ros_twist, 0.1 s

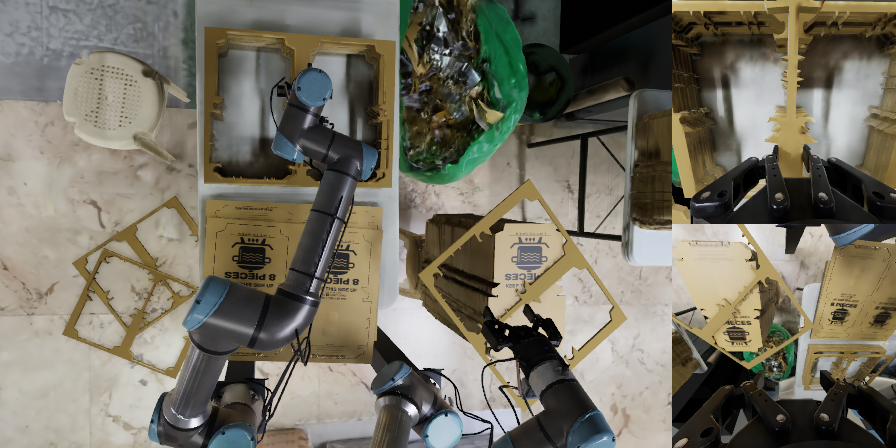R 374 -318 1181, 50 1 -87, -1 100 1, 88. L 886 91 856, 18 0 -98, 2 100 0, 40. Camera 604 196 2089, -5 -16 -99, 0 -99 16

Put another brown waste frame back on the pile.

right_twist: {linear: {x: 0.000, y: 0.000, z: 0.000}, angular: {x: 0.00, y: 0.00, z: 0.00}}
right_gripper: {position: 0.088}
left_twist: {linear: {x: -0.004, y: 0.001, z: 0.003}, angular: {x: 0.00, y: 0.00, z: 0.00}}
left_gripper: {position: 0.000}
